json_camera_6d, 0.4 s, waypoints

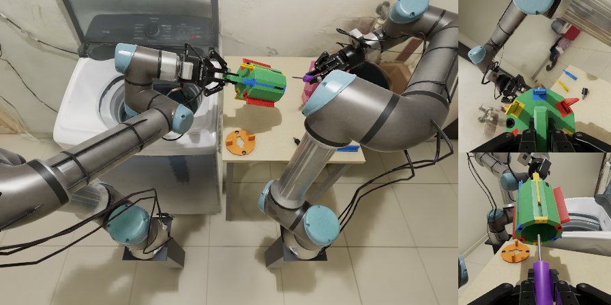R 284 -259 804, -86 43 26, -25 -82 51, 23. L 13 -227 705, 94 6 35, -19 92 35, 16. Camera 1611, 2 -52 -85
{"right": {"position": [0.284, -0.259, 0.804], "rotation": [-0.436, -0.378, -0.817, -0.254, -0.819, 0.514], "gripper": 0.023}, "left": {"position": [0.013, -0.227, 0.705], "rotation": [0.300, 0.393, -0.869, -0.189, 0.918, 0.349], "gripper": 0.016}}

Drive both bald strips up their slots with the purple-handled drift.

{"right": {"position": [0.403, -0.225, 0.879], "rotation": [-0.652, -0.354, -0.671, -0.084, -0.845, 0.527], "gripper": 0.000}, "left": {"position": [0.083, -0.252, 0.722], "rotation": [0.666, 0.260, -0.699, -0.424, 0.903, -0.068], "gripper": 0.000}}
